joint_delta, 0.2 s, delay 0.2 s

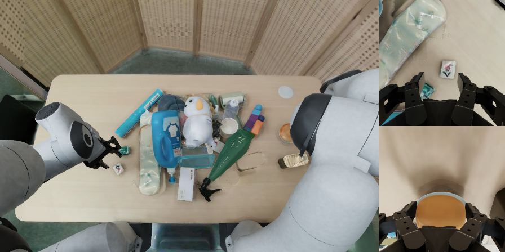R joints -4 33 -35 -121 49 118 -28, 425 -489 38, 1 48 -88, -100 0 -1, 75. L joints 25 -10 -15 -164 -19 139 117, 295 279 98, -20 -21 -96, -70 71 -1, 52. Camera 118 -26 905, 37 0 -93, -1 -100 0

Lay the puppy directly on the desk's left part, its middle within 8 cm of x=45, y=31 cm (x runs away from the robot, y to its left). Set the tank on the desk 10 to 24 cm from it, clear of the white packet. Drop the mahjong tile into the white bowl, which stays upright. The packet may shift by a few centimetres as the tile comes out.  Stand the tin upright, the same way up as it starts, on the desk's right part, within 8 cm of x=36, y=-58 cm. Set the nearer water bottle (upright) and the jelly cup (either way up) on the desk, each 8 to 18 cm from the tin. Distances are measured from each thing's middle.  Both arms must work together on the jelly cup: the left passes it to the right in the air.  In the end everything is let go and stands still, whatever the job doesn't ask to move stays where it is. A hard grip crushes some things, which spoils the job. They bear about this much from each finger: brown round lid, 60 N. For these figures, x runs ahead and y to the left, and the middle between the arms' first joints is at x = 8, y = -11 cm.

R481547517539510496497460 L505567501492541573534501
